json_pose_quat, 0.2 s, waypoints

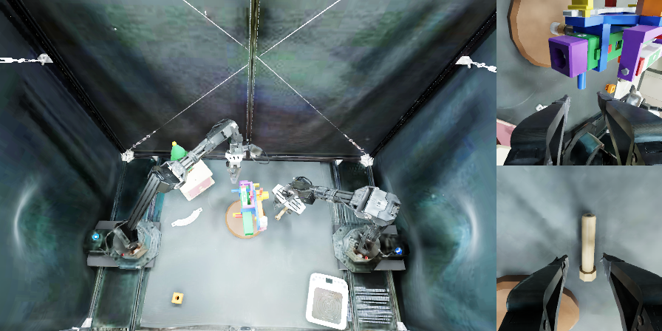R 164 -163 40, -3 4 -100, -68 -74 -1, 34. L 227 61 206, -70 -7 -71, -70 -13 70, 27. Camera -217 19 1256, 44 -1 -90, 1 -100 2
{"right": {"position": [0.164, -0.163, 0.040], "rotation": [0.012, -0.932, 0.362, 0.020], "gripper": 0.034}, "left": {"position": [0.227, 0.061, 0.206], "rotation": [0.274, 0.704, -0.599, -0.266], "gripper": 0.027}}

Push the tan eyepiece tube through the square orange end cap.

{"right": {"position": [0.161, -0.167, 0.026], "rotation": [0.006, -0.931, 0.364, 0.022], "gripper": 0.033}, "left": {"position": [0.227, 0.061, 0.205], "rotation": [0.274, 0.704, -0.599, -0.265]}}
